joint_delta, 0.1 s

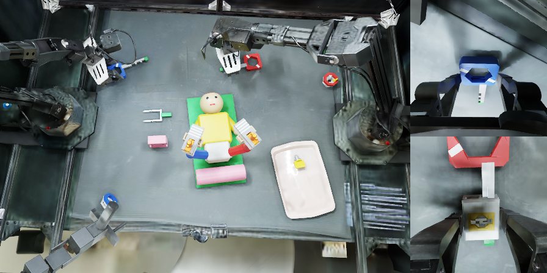R joints -24 39 -15 -8 77 145, 214 -44 13, 5 -23 -97, -97 -24 1, 36. L joints 66 -19 72 -56 22 89, 172 324 18, 22 -45 -86, 89 45 -1, 54. Camera -292 25 909, 28 0 -96, 5 -100 1

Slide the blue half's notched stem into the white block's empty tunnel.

R495493532509470489514 L451479455653544329459
